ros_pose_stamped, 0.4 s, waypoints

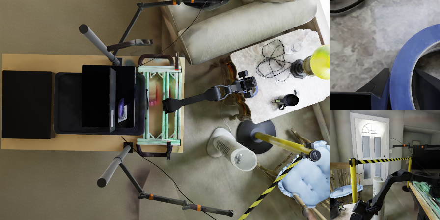R 574 173 17, 60 18 -78, 28 -96 -1, 17. Camera -54 10 1998, 2 -2 -100, 100 2 2
pose: {position: {x: 0.5740, y: 0.1728, z: 0.0169}, orientation: {x: -0.934, y: -0.134, z: -0.326, w: 0.051}}
gripper: {position: 0.0172}

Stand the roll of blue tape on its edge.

pose: {position: {x: 0.5901, y: 0.1691, z: 0.0638}, orientation: {x: -0.935, y: 0.025, z: -0.335, w: 0.113}}
gripper: {position: 0.0000}
